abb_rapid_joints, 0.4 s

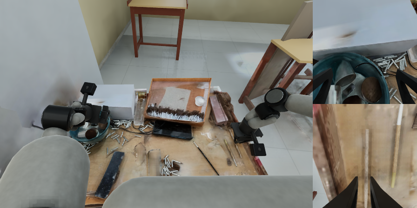R joints -38 62 -56 -93 -78 -55 -33, 398 -297 25, -1 -1 -100, -2 100 -1, 16. L joints 21 31 23 -142 16 70 -24, 485 294 120, 68 -15 -72, -21 -98 1, 88. Torso joints 708. Base. Camera 63 62 612, 69 -2 -73, -1 -100 1
T_ROB_R: MoveAbsJ [-37.8,62.1,-56.5,-93.4,-77.6,-55.0,-33.2], vmax, fine, tool0;
T_ROB_R: g_MoveTo 15.8;
T_ROB_L: MoveAbsJ [21.2,30.5,22.5,-141.9,16.3,70.5,-23.9], vmax, fine, tool0;
T_ROB_L: g_MoveTo 88.4;
Set_torso [708.0];
Set_base [0.0,0.0,0.0];

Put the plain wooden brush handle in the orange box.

T_ROB_R: MoveAbsJ [-36.4,60.6,-56.1,-92.0,-79.3,-54.6,-32.3], vmax, fine, tool0;
T_ROB_R: g_MoveTo 14.3;
T_ROB_L: g_MoveTo 90.0;
